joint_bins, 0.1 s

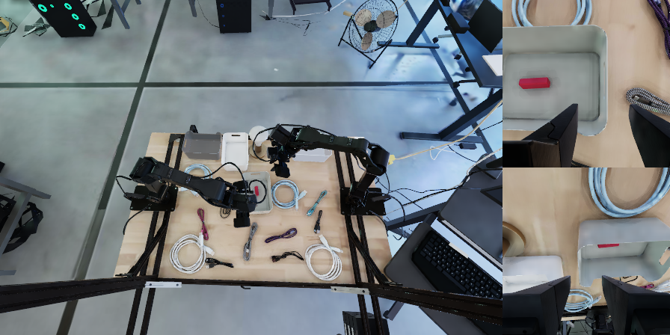R joints -22 101 82 -48 -17 -24, 121 -64 155, -12 46 -88, -99 -8 9, 37. L joints -13 102 84 -47 -13 -15, -67 36 158, 12 -44 -89, -99 -8 -9, 37. Camera -301 17 1027, 43 1 -90, 2 -100 -1

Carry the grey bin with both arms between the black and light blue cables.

done
